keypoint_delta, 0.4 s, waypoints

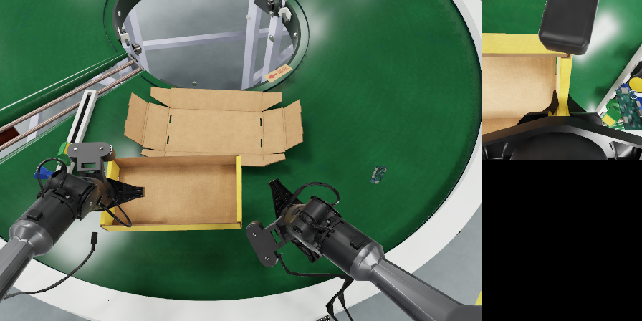R 133 733 272, -2 93 38, 49 34 -80, 30. L -231 743 322, -2 91 41, -100 1 -6, 8. Camera 850, 5 88 48, 100 -5 0

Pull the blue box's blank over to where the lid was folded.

R509489525498495510479503494 L480467538505496510488496509
